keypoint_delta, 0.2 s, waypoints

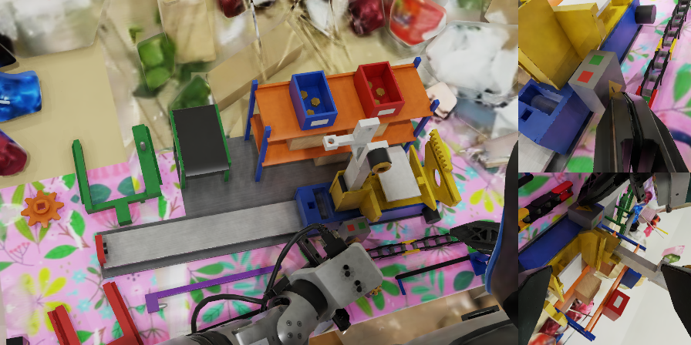R 287 596 233, -86 44 27, -50 -83 -24, 80. L 182 686 245, 62 37 69, 63 30 -72, 0. Camera 715, 9 89 45, 100 -10 0

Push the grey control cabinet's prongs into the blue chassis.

R500500500502504501498496499 L497499508499499503499499502
